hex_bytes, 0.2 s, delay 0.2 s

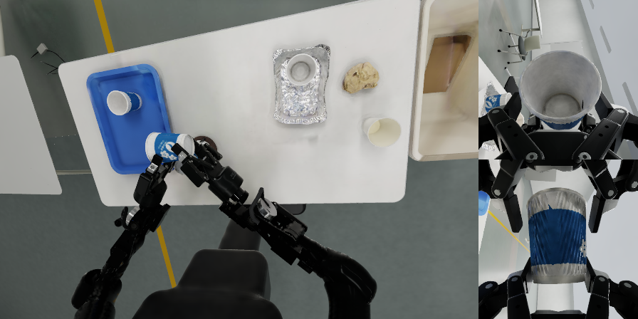R -244 480 -131, -72 -7 69, 1 -100 -8, 62. L -284 485 -150, 50 -6 87, 3 -100 -9, 86. Camera 753, -20 93 -31, 98 22 0

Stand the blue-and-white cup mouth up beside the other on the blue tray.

80080080080080080052E80080080080080080004B
